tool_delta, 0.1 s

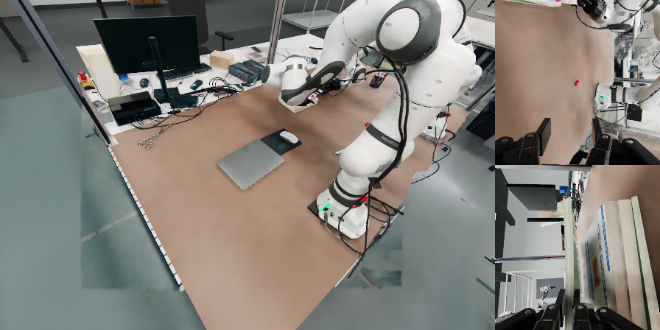R 555 667 1321, -95 14 -28, 13 99 4, 13. L 396 506 915, 83 43 35, 39 -90 17, 51. Camera 767, 7 76 65, 100 -9 0

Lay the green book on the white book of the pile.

R501500498500500500487 L500500500500500500499
